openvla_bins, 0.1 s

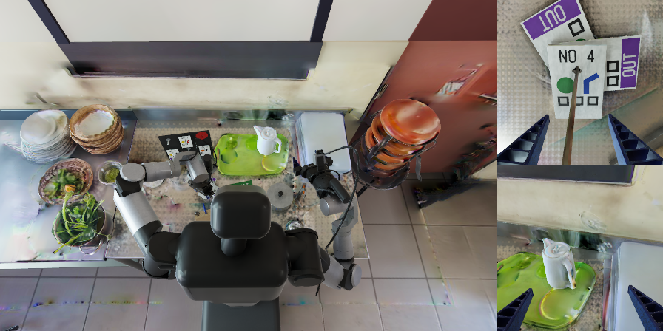R 245 -46 1204, -31 -69 66, 95 -27 16, 103. L -226 140 1365, -2 46 89, 84 48 -24, 65. Camera 1309, 2 -47 -88

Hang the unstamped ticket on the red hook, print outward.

128 128 128 128 128 128 255 128 129 130 128 128 128 163
